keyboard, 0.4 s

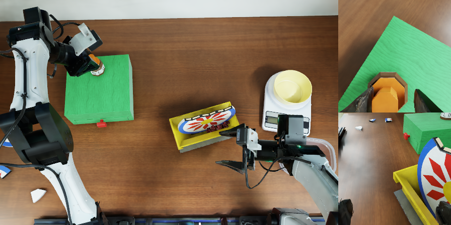R 137 771 184, -94 30 15, 16 1 99, 75. L -245 749 451, 47 83 29, 56 -2 -83, 41. Camera 906, -1 94 35, 100 1 0

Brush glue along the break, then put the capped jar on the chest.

L> a24 r26 s22 q1 j1
